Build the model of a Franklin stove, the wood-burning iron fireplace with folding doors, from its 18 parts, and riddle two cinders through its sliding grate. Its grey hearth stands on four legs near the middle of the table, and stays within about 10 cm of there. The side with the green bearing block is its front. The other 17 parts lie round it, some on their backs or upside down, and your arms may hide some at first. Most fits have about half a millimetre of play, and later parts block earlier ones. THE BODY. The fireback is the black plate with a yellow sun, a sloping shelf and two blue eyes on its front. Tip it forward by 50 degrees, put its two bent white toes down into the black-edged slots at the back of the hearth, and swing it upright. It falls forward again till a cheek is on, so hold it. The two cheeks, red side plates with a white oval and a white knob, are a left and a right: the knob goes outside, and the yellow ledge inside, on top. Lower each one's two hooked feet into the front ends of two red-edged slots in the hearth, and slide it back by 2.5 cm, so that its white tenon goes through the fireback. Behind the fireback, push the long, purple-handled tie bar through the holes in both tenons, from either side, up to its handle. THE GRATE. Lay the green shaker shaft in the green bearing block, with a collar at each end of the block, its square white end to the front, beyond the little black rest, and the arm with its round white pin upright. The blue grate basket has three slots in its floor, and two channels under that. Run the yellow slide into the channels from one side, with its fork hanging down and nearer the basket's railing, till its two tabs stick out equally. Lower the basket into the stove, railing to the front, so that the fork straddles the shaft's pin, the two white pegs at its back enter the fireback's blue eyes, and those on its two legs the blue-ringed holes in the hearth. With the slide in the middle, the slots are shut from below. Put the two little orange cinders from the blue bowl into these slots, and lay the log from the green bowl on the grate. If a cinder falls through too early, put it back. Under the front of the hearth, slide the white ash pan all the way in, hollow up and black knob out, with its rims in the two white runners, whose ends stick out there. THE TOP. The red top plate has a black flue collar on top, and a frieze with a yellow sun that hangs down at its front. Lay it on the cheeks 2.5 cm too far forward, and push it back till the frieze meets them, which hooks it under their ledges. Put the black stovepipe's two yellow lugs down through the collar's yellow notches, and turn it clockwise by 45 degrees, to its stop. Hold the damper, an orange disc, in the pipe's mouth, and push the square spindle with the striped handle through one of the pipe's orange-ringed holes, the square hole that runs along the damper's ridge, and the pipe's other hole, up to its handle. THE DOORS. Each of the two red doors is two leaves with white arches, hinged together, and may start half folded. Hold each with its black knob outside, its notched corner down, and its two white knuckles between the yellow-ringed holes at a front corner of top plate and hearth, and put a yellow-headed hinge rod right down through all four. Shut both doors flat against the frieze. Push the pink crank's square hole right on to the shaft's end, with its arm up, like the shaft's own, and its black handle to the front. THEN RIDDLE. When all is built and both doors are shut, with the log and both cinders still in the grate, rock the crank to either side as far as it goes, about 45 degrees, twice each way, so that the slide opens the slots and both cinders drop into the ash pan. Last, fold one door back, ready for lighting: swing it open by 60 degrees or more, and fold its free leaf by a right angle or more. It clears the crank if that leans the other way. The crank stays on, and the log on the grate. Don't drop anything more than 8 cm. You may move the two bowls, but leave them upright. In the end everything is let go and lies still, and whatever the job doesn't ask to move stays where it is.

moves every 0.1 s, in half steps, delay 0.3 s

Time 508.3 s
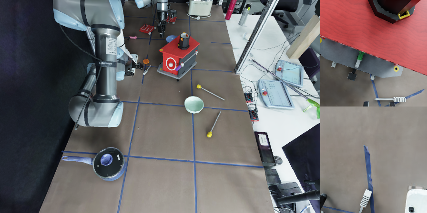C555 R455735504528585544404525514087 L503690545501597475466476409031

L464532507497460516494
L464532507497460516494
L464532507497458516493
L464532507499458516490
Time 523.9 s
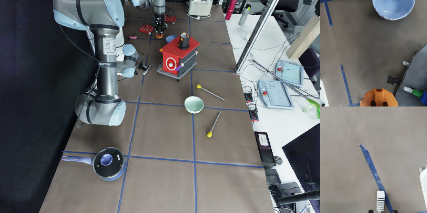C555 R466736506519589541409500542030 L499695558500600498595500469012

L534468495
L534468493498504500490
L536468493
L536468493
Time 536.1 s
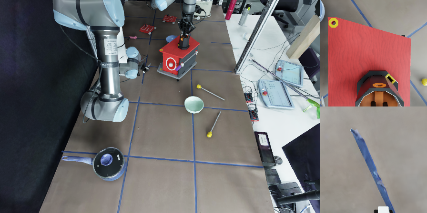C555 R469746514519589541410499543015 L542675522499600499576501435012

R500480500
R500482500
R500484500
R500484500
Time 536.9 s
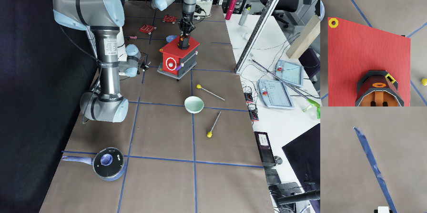C555 R469742514519589541410499543015 L542675522499600499576500435012

R502488500
R500490500
R500490500
R500490500
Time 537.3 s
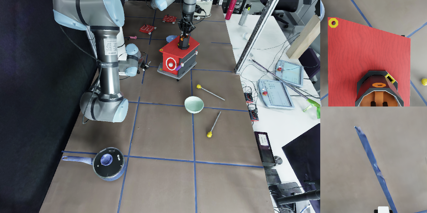C555 R469741514519589541410499543015 L542674522499600499576500435012

R500490500
R500490500
R500490500
R500490500
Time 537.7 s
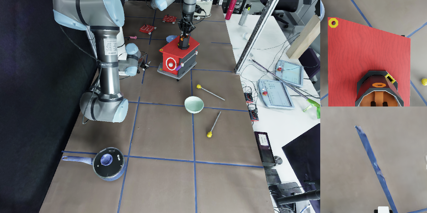C555 R469740514519589541410499543015 L542674522499600499576500435012

R500492500
R502494500
R502496500
hold
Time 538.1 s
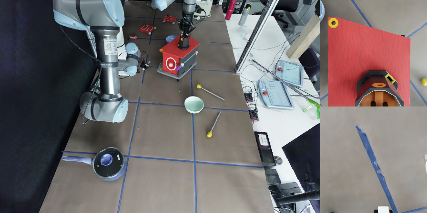C555 R469739514519589541410499543015 L542674522499600499576500435012

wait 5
R500488498
R500476498 L500500502500500498490
R500466496
R500464496
R501460494
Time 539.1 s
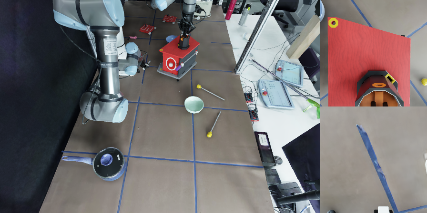C555 R469738514519589541410499543015 L542674522499600499576500435012

R503458492500502500490
R505456492 L500504502
R505454490
R505454490502502500490
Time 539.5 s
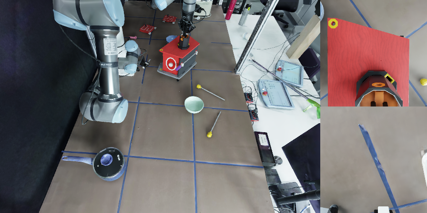C555 R469734513519589541410499543015 L542674522500600499576499435012

R505452488
R505452488
R505452488502504500490
R505452488
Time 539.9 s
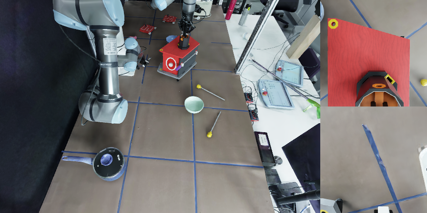C555 R470729512519589541410499544015 L542674522500600499576499435012

R505454488
R505454488504504498490
R505454488
R505452488
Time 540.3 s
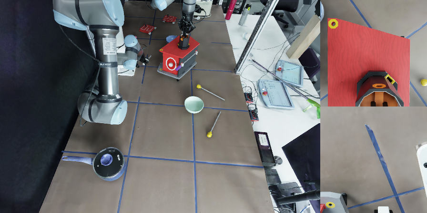C555 R470723511520589541411499545015 L542674522500600499576500435012

R507452487504502498490
R507452485
R507454485504504498490
R507454485506504498490
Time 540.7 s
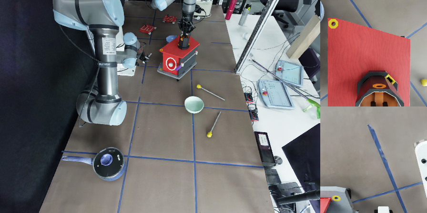C555 R471717509521588542411499546015 L542675522499600499576500435012

R509454487506504496490
R511454487508504495490
R513452487510504495490
R513452487509504493490
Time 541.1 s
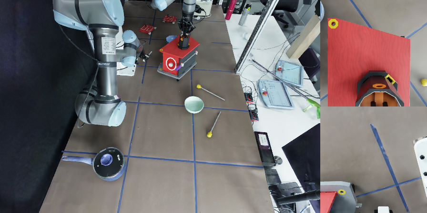C555 R472711507522587544412499547015 L542675522499600499576500435012

R513452487509504493490
R513452487509504493490
R513454487509504493490
R517456487511504493490
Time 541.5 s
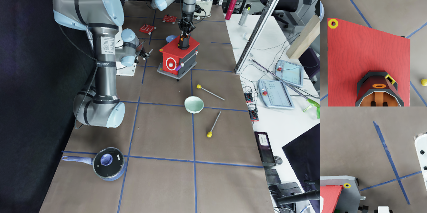C555 R473706506524586546412499548015 L542675522499600499576500435012

R521458486511504491490
R523458486513504491490
R525458488513506489490
R527458488515506489490
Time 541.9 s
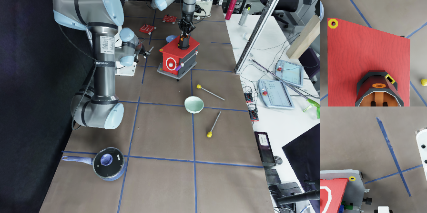C555 R475700504528583549413500549015 L542674522500600499576500435012

R527460488515506489490
R531462485513506489490
R533464485513504489490
R535466485511504489490
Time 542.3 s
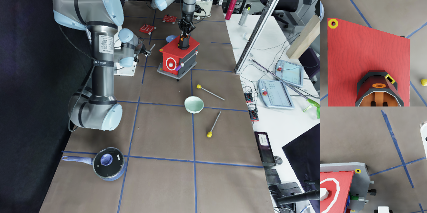C555 R477695503532579553414501551015 L542674522500600499576500435012

R537468485511504489490
R537470485511506489490
R537472485511506489490
R539476485509506491490
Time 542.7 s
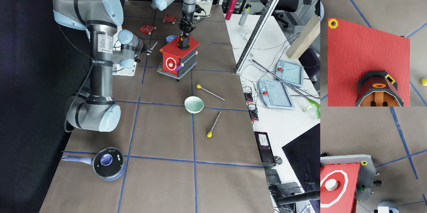C555 R481691501537574556415502553015 L542674522500600499576500435012

R541476485505506494490
R541478485504506496490
R541480485
R541480485
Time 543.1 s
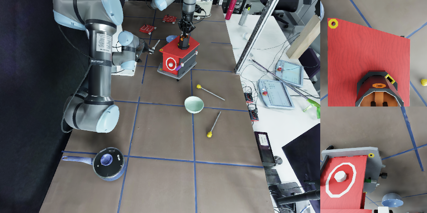C555 R486687499541570559416503555015 L542674522500600499576500435012

R541480485502504500490
R543482484500504502490
R543482484496506504490
R543484484495506506490
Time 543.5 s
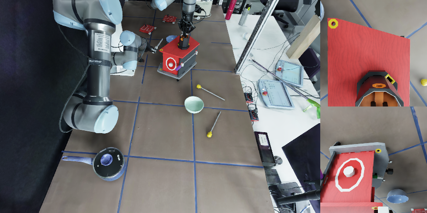C555 R490684497543568559417504556015 L542674522500600499576500435012

R543484484493506509490
R543482484491506509490
R543482484491506509490
R543482484489506511490
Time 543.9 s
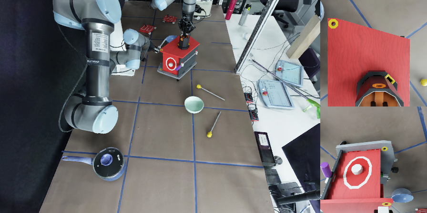C555 R496682495543570557419503558015 L542674522500600499576500435012

R543482486487506513490
R543482486487506515490
R543484486485506515490
R543484486485506517490
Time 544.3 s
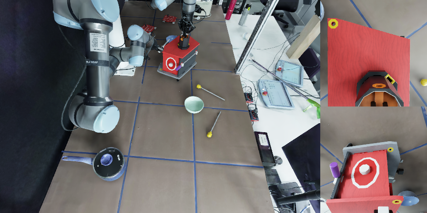C555 R501680493542574553420503560015 L542674522500600499576500435012

R541486489485506515490
R539488489485506515490
R535492489487506515490
R531492491487504513490
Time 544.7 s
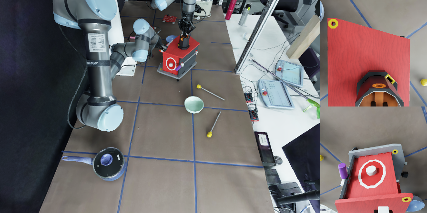C555 R506678492538579548421501561015 L542674522500600499576500435012

R527494492489504511490
R526494496491504509490
R524496500495504506490
R522496502495504506490
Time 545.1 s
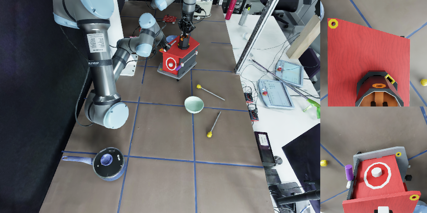C555 R510676490534584542422500563015 L542674522500600499576500435012

R520498502496504504490
R518498503496504504490
R516500505
R515502507
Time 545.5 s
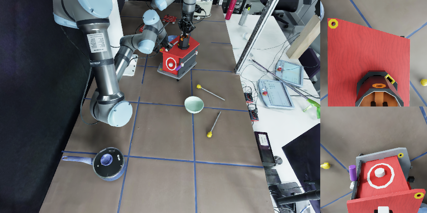C555 R513675490532586539423499564015 L542674522500600499576500435012

R513502509
R511502509
R509502509
R509502507
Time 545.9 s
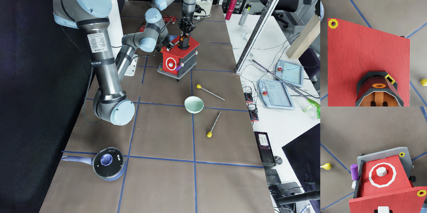C555 R515675491532587538424499565015 L542674522500600499576500435012

R509502507
R507502507
R507502507
R507502507
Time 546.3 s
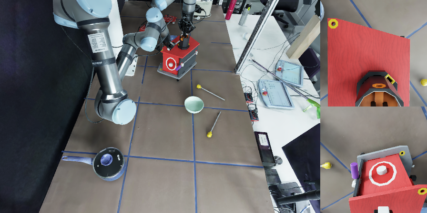C555 R516675492532587538424499565015 L542674522500600499576500435012

R507502507
R507502507
R506502505
R506502505
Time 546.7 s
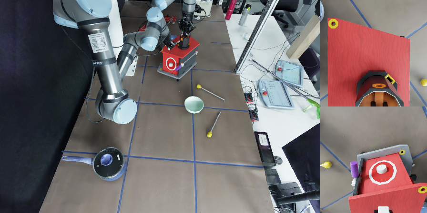C555 R516675492532587538424499565015 L542674522500600499576500435012

R508502505
R506502505
R506502505
R504502504
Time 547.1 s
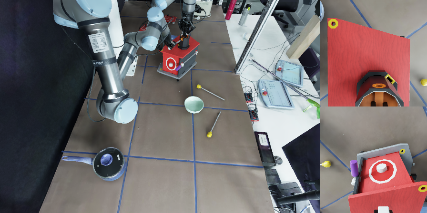C555 R517675493532587538424499565015 L542674522500600499576500435012

R504502502
R502504502
hold
hold
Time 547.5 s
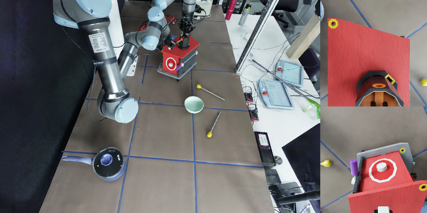C555 R518675494532587538424499565015 L542674522500600499576500435012

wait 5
R500498502 L500500500500502498490
R502498504502500498490
R504498504
R504500502
R504500502
R504502502 L496504498
R504502504 L498502498
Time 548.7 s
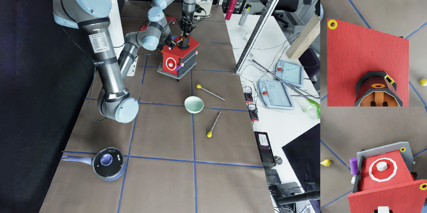C555 R518675494532587538424499565015 L542674522500600499576499434012

R506502505 L498502500
R507500507
R507500507
R507500507
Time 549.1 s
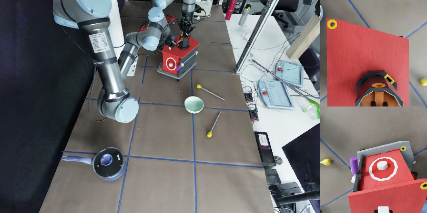C555 R519675495532587538424499565015 L542674522501600499575499434012

R506500505
R506500505
R508500505
R508500505
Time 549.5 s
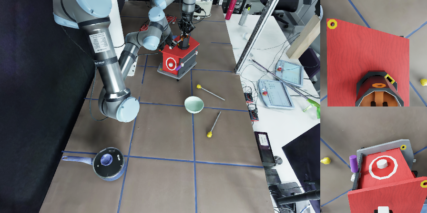C555 R519675496532586538424499565015 L542674522501600499575499434012

R508500505
R508500505
R508500505
R506500503
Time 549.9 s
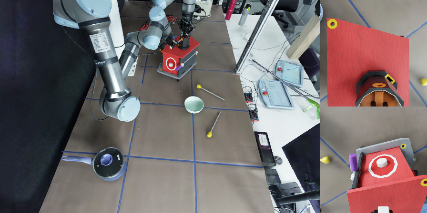C555 R520675497532586538424499565015 L542674522500600499575499434012

R506500503
R506500503
R506500501
R506500501
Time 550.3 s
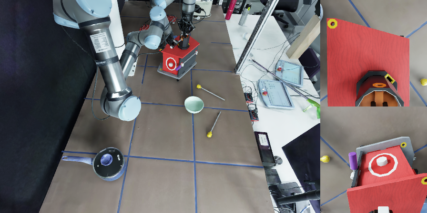C555 R521675498532586538424499565015 L542674522500600499575499434012

R506498503
R506498503
R506498503
R506498503
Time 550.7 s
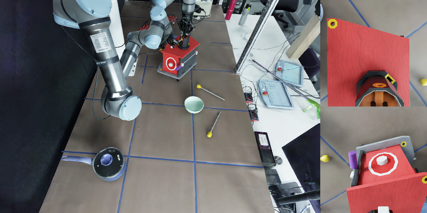C555 R521675498532586538424499565015 L542674522500600499575499434012

R506498503
R506500503
R506500503
R506500501
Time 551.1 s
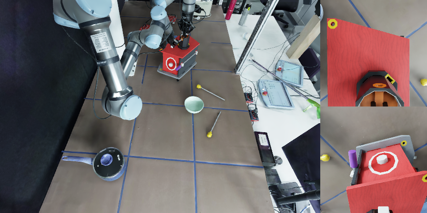C555 R522675499532587538424499566015 L542674522500600499575499434012

R504498502
hold
hold
hold
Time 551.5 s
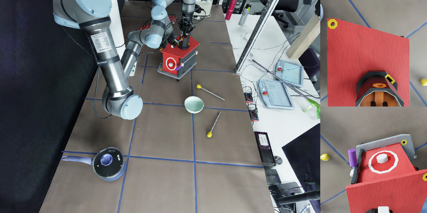C555 R522675499532587538424499566015 L542674522500600499575499434012

hold
R504500500
R504500502
R506500503
R507500507
R509500511
R511500513
R513500515
R513500517
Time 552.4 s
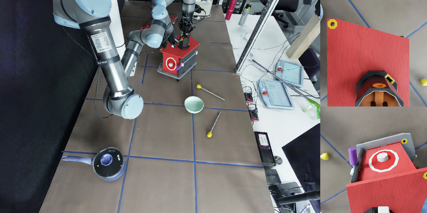C555 R523675500532587538424499565015 L542674522501600499575499434012

R515502517
R516502519
R516502519
R516502519
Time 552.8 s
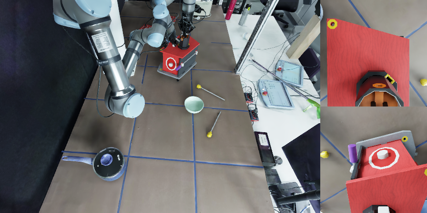C555 R525675502532587538424499565015 L542674522501600499575499434012

R515500517
R513500517
R513500515
R511500513
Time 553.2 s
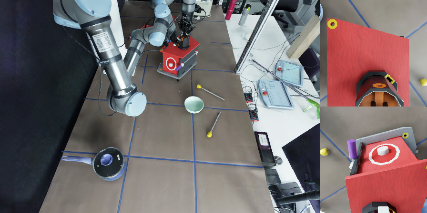C555 R527675504532586538424499565015 L542674522501600499575499434012

R511502511
R509502511
R509502509
R507502509
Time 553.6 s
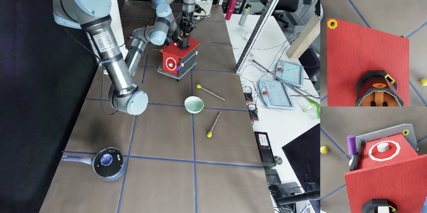C555 R528675506532587538424499565015 L542674522500600499575499434012

R507500509
R507500509
R507500507
R507500507
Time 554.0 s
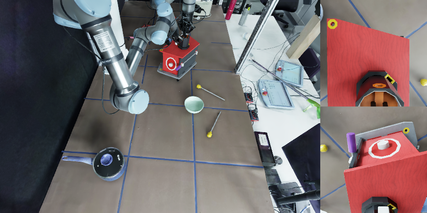C555 R529675507532587538424499565015 L542674522500600499575499434012

R504502506
R504502506
R504502506
R504502506
